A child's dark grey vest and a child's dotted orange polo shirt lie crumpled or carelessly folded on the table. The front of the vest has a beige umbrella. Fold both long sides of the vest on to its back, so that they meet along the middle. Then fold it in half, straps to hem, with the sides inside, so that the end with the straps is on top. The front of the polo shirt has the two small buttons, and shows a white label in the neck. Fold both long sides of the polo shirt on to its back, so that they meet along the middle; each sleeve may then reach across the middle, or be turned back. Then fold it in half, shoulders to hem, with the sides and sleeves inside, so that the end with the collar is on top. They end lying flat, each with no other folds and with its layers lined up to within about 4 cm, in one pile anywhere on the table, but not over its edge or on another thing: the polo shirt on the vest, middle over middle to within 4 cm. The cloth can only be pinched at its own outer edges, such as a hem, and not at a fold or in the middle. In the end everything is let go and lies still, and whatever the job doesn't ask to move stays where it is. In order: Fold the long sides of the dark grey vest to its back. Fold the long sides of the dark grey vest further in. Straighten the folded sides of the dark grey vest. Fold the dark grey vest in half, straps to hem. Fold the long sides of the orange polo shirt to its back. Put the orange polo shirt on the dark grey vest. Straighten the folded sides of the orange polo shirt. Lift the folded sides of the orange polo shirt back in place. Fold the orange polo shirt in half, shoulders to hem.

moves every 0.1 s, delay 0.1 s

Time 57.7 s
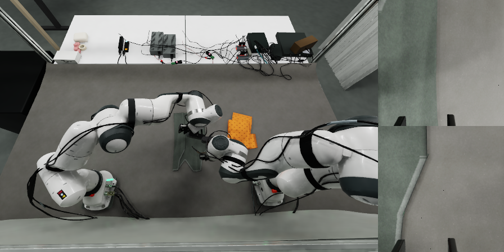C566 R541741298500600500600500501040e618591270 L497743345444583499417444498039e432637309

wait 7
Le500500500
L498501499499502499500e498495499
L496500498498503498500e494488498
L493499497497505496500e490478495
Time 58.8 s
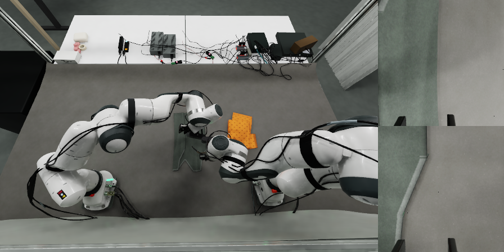C566 R541741298500600500600500501040e618591270 L497743344444583498417444498039e432637309

L488498497497507493500e484466493
L479495498497508491500e476453489
L469491499497509490500e469442484
L458488499497509489500e463435479
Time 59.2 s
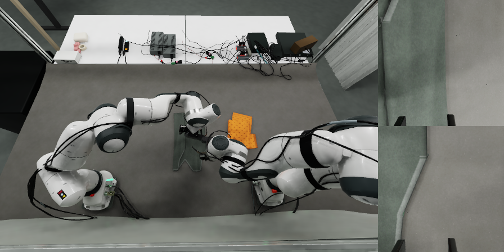C566 R541741298500600500600500501040e618591270 L498745343450587496413450503039e430633309

L449486499498508489500e457431474
L441486498499506487500e452430470
L435486496499504486500e448431465
L430486495500502485500e444434461
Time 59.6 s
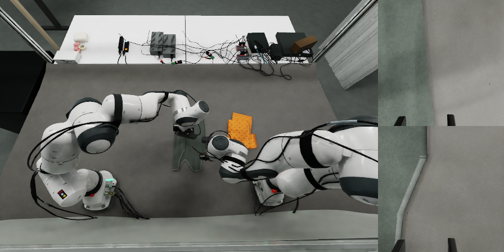C566 R541741298500600500600500501040e618591270 L489743343461592495408461509039e421619305

L425486494501501484500e441438457
L424485493502499483500e440444454
L424485491503498483500e439449452
L426485489504497484500e440456451
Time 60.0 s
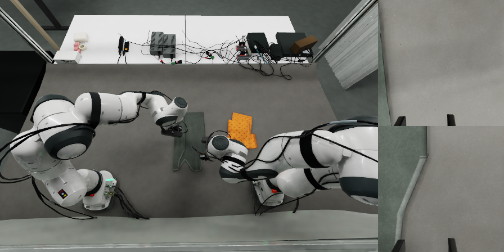C566 R541741298500600500600500501040e618591270 L473742343475597493403476508039e408604297

L430486487505497484500e442463452
L436488486506497485500e446469454
L443489486506497486500e450475457
L451490486506498488500e456480461
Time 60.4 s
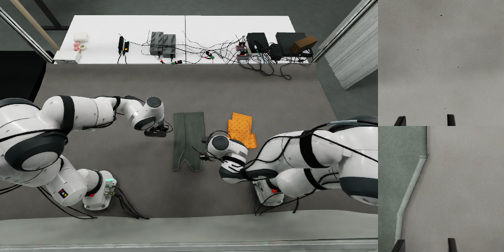C566 R541741298500600500600500501040e618591270 L456740342490599495401490501039e395595287

L460490488505499491500e463485467
L471491490504500493500e472489473
L482492492503501495500e479493480
L490493494503502496500
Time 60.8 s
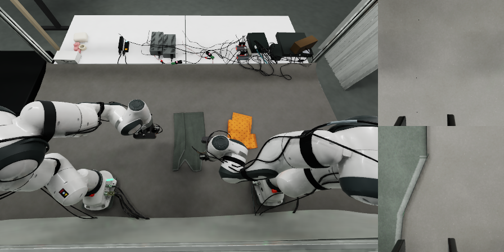C566 R541741298500600500600500501040e618591270 L445739340497600498400497496039e387591280

L494494495502503497500
L495495495502503498500
L495495495502503498500
L495495496502503498500
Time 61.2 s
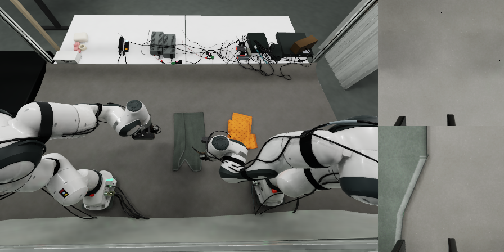C566 R541741298500600500600500501040e618591270 L445738340498600499400498497039e386591279

L495495496502502498500
L495495497
L497496498
L499498499
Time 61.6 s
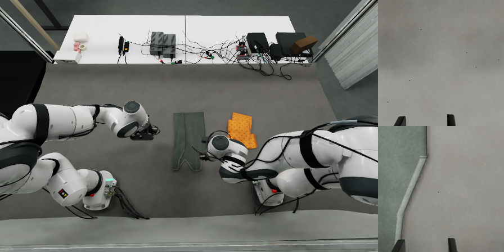C566 R541741298500600500600500501040e618591270 L444738339500600500400500498039e384590278

hold
L502502501
L502502501
L502502501
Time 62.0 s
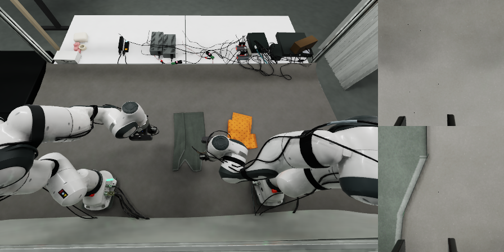C566 R541741298500600500600500501040e618591271 L443737338500600501400500499039e383590276

L501502501
L501502501
L501502501
L501502501
L501502501
R498500503e500500502 L501502501
R493499510499499502500e497501508 L501502501
R486498521498499503500e493502518 L501502501
R480499536496499503500e488505530 L502502502
R477503550495498503500e482508540 L502501502
R479509562495498502500e475512547 L502501502
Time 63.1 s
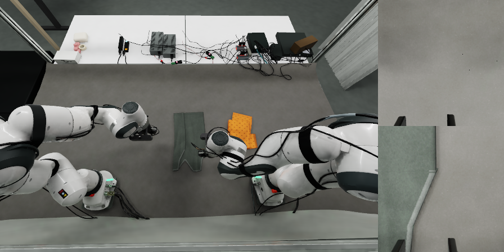C566 R538739304497600499600503500040e617591274 L443737338500600500400500499039e383590277

R485516572496498500500e471516549
R493522579498498499500e468519546
R501524580500497497500e468520540
R506523575502497496500e470519532
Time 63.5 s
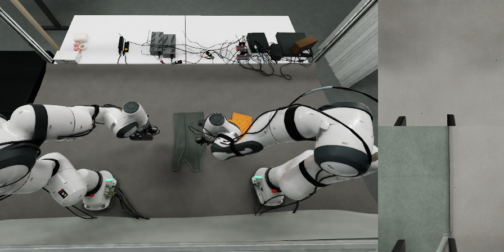C566 R535743326495600497600505500040e611595286 L444737339500600500400500499039e384590277

R508518563503496495500e475516523
R505511543503496496500e482512514
R501504523501497497500e490506506
R499499508500497498500
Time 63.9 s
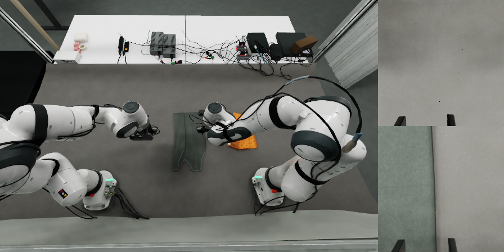C566 R539749345499600500600501500040e604599294 L444737339500600500400500499039e384590277

R499495501500497499500
R500494500500497499500
R501494500
R502494501
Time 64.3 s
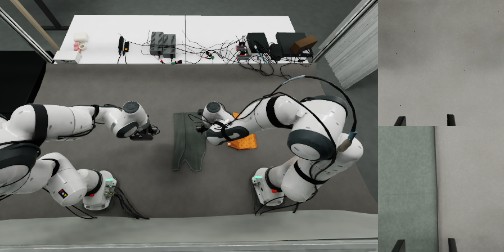C566 R538750346499600500600501501040e603600295 L444737339500600500400500499039e384590277

R502495501
R502495500
R501496499
R501496498
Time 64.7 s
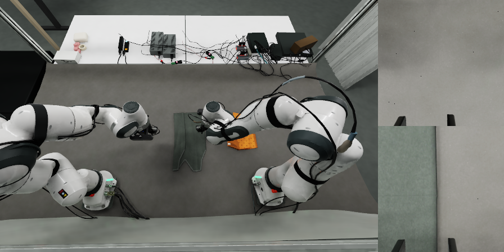C566 R538750347500600500600500503040e603600295 L444737339500600500400500499039e384590277

R501496498
R501497498
R502497499
R502498499
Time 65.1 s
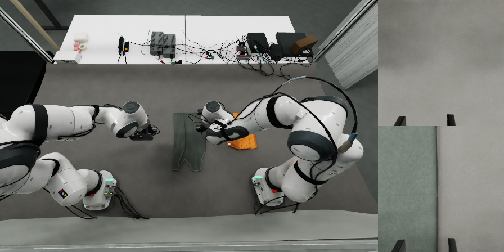C566 R538749347500600500600500503040e603600295 L444737339500600500400500499039e384590277

R502499498
R502500498
R502501498
R502501498
R502501498
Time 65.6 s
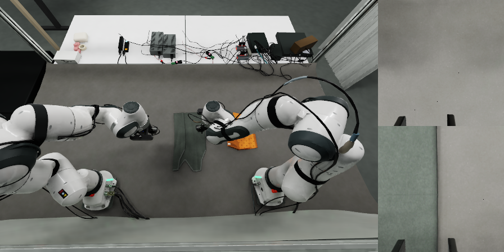C566 R538749347500600500600500503040e603600294 L444737339500600500400500499039e384590277

hold
hold
hold
hold
